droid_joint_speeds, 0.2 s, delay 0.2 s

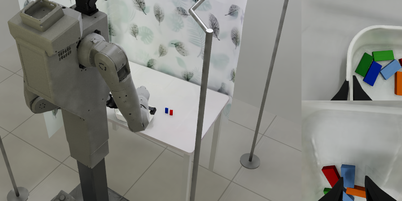R joints -9 -12 41 69 -122 15 -57, 445 -13 31, 9 17 -98, -96 -23 -13, 29. L joints -19 5 -16 -86 27 20 -23, 413 129 57, 63 2 -77, 19 -97 13, 5. Torso joints -37. Base. Camera -1148 -1272 1922, 61 44 -66, 59 -81 0

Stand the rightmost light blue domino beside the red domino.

[-0.01, 0.00, 0.00, 0.00, 0.00, 0.01, 0.00, 0.67, 0.00, 0.00, 0.00, 0.00, 0.00, 0.00, 0.00, 0.98, 0.000, 0.000, 0.000, 0.00]
